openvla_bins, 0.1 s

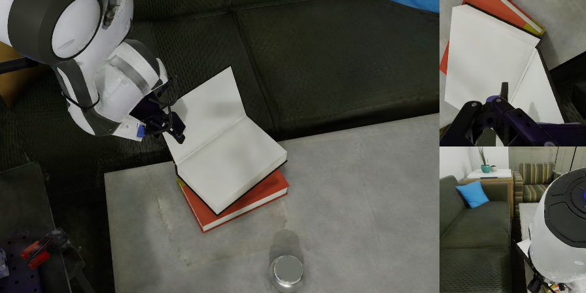R -119 -22 1139, 39 55 74, -81 -18 56, 72. Camera 1093, 0 -56 -83

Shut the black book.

138 121 122 117 130 126 254
